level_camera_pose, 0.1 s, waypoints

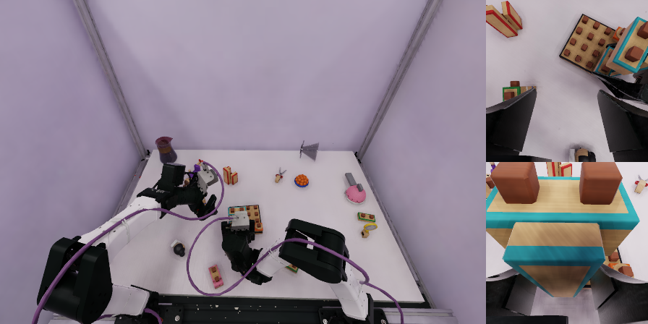R -27 769 428, -8 14 99, 100 0 8, 63. L -125 675 459, 69 57 45, 54 1 -84, 85. Camera 825, 0 71 70, 100 1 0
R493692357492514599600500508063 L469669365569557545554501416085

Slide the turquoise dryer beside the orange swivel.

R494693357492515598600498508022
